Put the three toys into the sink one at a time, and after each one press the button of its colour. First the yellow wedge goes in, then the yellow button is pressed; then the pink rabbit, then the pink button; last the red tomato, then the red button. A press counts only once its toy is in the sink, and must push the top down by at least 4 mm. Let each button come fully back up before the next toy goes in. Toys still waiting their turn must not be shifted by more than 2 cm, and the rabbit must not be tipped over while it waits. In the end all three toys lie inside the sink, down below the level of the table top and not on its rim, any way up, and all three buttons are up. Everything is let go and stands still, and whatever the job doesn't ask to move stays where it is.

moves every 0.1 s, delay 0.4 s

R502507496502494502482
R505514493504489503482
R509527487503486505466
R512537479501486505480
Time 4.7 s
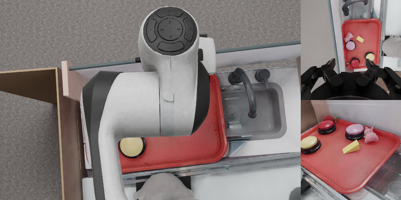C584 R505687280500600499504499400085e507603162

R512544475499485505484
R512547474498484505500
R511547476499483504500
R511547479499482504500
R510548481500480504500
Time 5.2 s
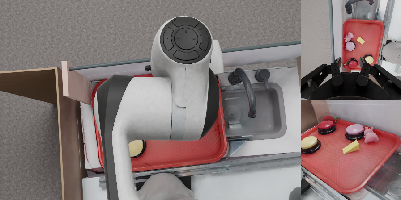C584 R509695277495600498518499402050e509604161

R510549483499479505500
R510551485500477505500
R510553487500476505500
R510554490500474505500
R509554491500474504500
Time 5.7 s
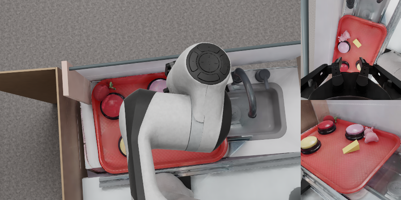C584 R514711269490599496539500408050e512603162

R506541494500481502500
R505537496500482502500
R505533498501482502500
R504529498501483502500
R504528498501485501500
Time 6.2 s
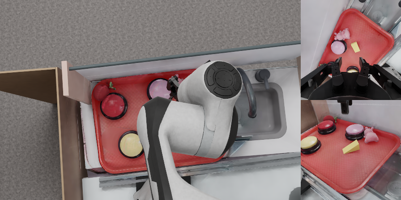C584 R518728266485599494564506423050e516600171

R503526498501486501500
R502523499501488500500
R501519498500491500500
R500517498500492500500
R500515498500493500500
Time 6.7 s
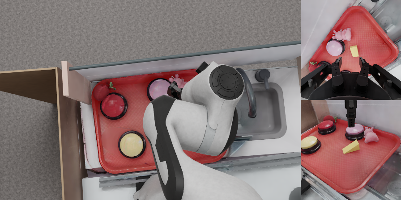C584 R520737266483598494577509437050e519598182

R500515498500493501500
R500513498500495501500
R499513497500495500500
R499513498500495500500
R498511498500497500500
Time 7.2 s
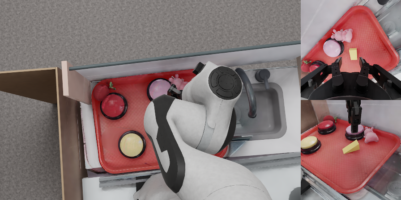C584 R520741266484598494583510445050e519597188

R498509497
R497507497
R497506497
R497506498
R497506498
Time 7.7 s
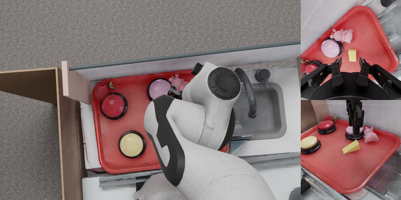C584 R521743266485599493586510449050e520596191

R497505497
R498504498
R499502499
hold
hold
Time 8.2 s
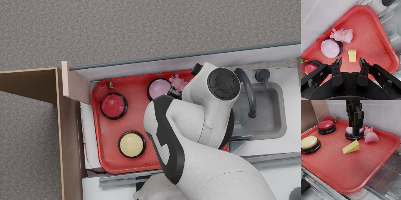C584 R521744266484599493586510450050e520596193

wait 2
R504511503500502493500
R507521505500504487500
R507522504499505487500
R503527499497502488500
R502526496496499491500
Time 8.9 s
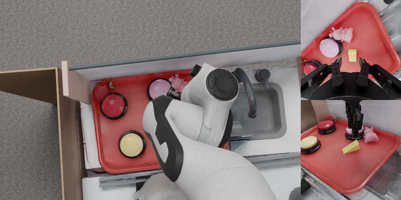C584 R520745266485599494586510450050e519596196

R500523497497498493500
R499518498498498494500
R497514499498498496500
R496511499498498497500
R496510499498498498500
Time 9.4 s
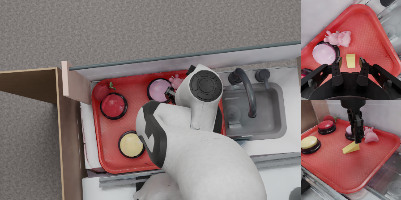C584 R522753266496600494586500449050e515596208

R496510500499497499500
R497507500
R496507498499499500500
R495506497
R495505498
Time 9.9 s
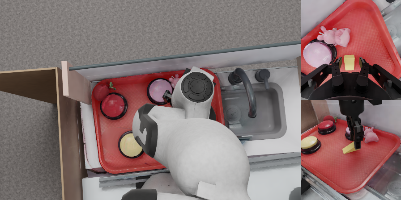C584 R521758265499600492587497451050e512597216

R496503499
R496502499
R496501499
R496501500
R496501500
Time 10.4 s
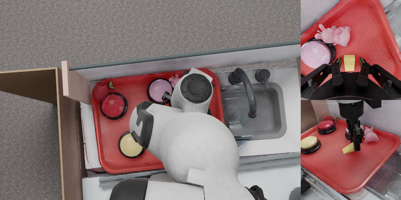C584 R521759264498600492587497451050e510598219

R497501500
hold
hold
hold
hold
hold
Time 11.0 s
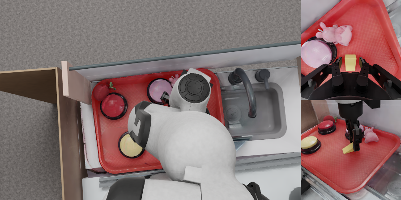C584 R520760264499600491588497452050e510598219

hold
R501499500500501500460
R500499500500501500460
R500499500500501500460
R499499500500501500466
R499500500499500500471
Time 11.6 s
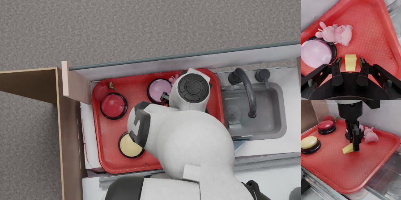C584 R520760264499600491588497452048e510598220

R499500500499500500471
R499500500499500500471
hold
hold
hold
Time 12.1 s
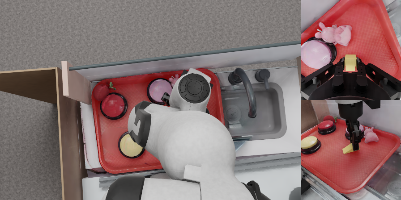C584 R520760264499600491587497451029e510598220

hold
R499491497498502500490
R499482494497504501490
R503470492497506503490
R507459493498507505490
R513452496500509506490
R516448498501510506490
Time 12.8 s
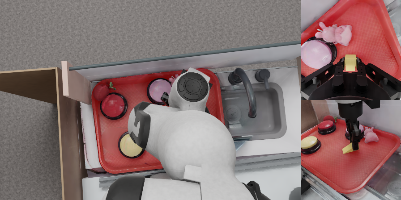C584 R520760263500599489587495451029e510598218

R518449498502511505490
R519451497502512505490
R512465498502509504490
R505478499503505503490
R499490500503502502490
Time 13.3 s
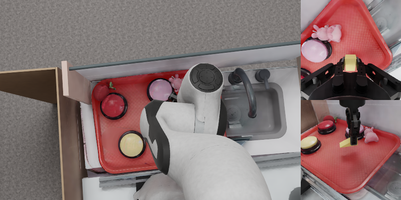C584 R526747260496598482581493442029e516596199

R497496499
R496499498
R496499498
R496499498
R496498499
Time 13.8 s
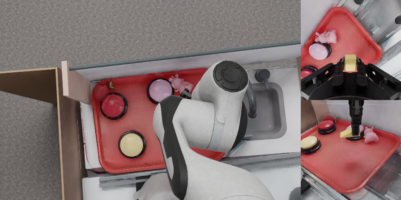C584 R530738260492598483576495436029e517597185

R495498500
R496498501
R497499501
hold
hold
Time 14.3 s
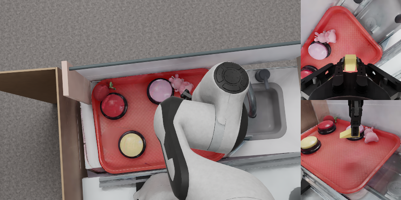C584 R529738259492598484576496435029e518597184

hold
hold
hold
R510495496499501500490
R518490492
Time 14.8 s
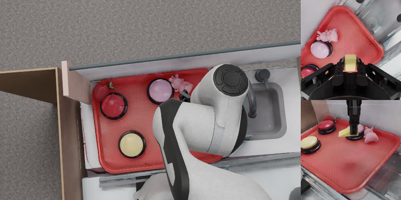C584 R528738260491598485577497436029e518598182

R531486489498505500490
R541482488499509500490
R548481488499511501490
R550483488499512501490
R550485489499512501490
R550487490499512501490
R550490491499512501490
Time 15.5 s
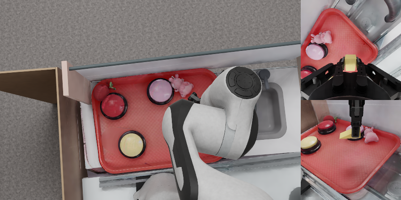C584 R535735256491598484573495431029e518598179

R552492492499512501490
R554495493499512501490
R556498494498512501490
R557503496498512501490
R557507498499512501490
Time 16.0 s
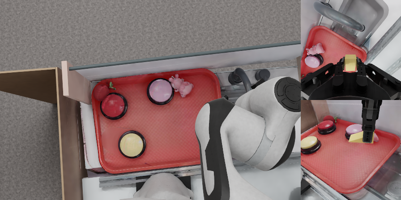C584 R553730253486598488558498419029e517599176

R557513501500511500490
R558517503500511498490
R557523506501511497490
R555527508501512497490
R553532510502513496490
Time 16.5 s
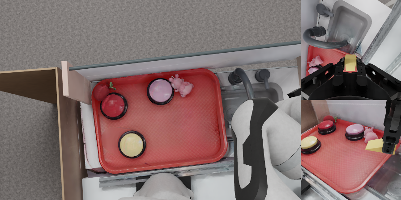C584 R571729251483598493544502410029e520598182

R553535511502513495490
R547541513502514494490
R542545514502515494490
R530549515502515494490
R521551516502515495490
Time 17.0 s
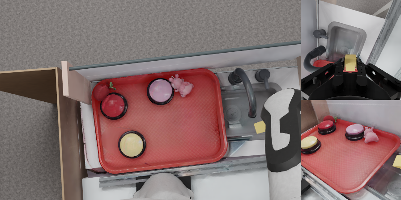C584 R585735253482598504529509405029e523597198

R512554515502514497490
R508554515502513498490
R506552513502510499490
R505549511501508500490
R506540508500505500490
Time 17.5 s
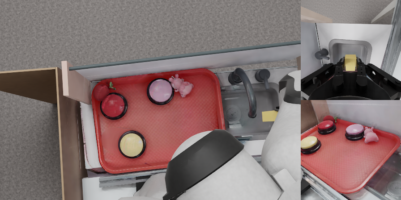C584 R593750260488598517506518402029e527603226

R506535507500504500490
R505531506500503499490
R504529506
R503527504499502499490
R502526503499502500490
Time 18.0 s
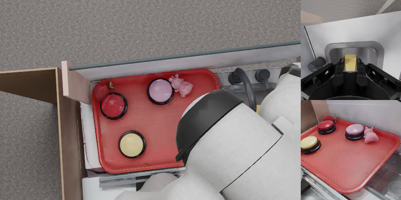C584 R592763264489597520496520402029e531610238

R502524502
R502522502499502500490
R501521501
R499521500498502500490
R499520500
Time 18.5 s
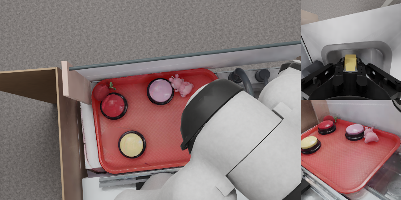C584 R591768266489597521492520402029e533614243

R501518500498502500514
R502516500499502500514
R504515501499502499514
R504514501499502499509
R504514501
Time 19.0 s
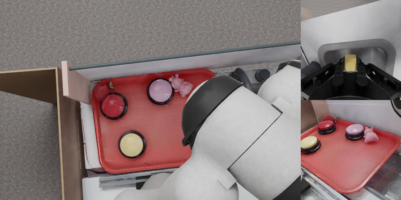C584 R590771266488597520492519402029e534616245

R503514500
R503511499
R502507499
R502501500
R501497501
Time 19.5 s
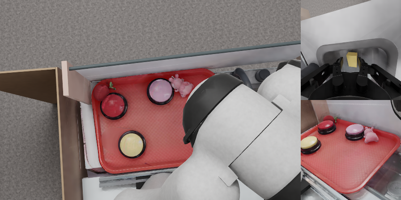C584 R590772266488597520490519402043e534617246

R500495501
R499495501
R498496500
R498496500
R498496500
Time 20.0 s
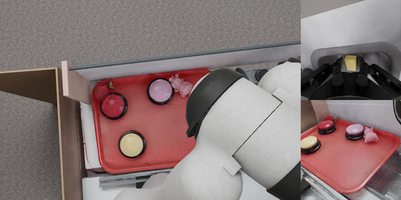C584 R591776266489598519490518402043e536619248

R498496500
R498496500
R498497499
R497498498
R497499498
R497499498
R498500499
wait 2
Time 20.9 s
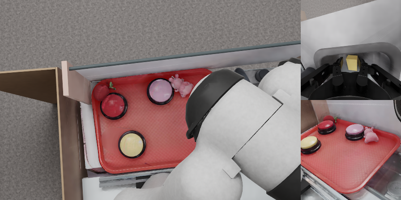C584 R591774266489597520490519402043e536619247

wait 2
R495489496498501502500
R489478491497503504500
R488465487497503504500
R488455486497503504500
R487450485498502504500
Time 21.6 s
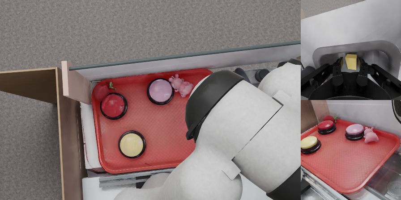C584 R590774266489597520490519402043e535617245

R486449484498502504500
R485451482498501504500
R484453480498501505500
R483456479497501505478
R482458479497501504478
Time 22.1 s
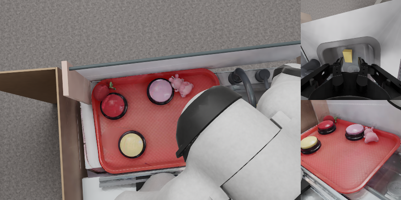C584 R589763260487598515489514402043e530610237

R479461480496502503460
R476463482495502502472
R471466485493501501479
R469468487492501499492
R467473491490500497500
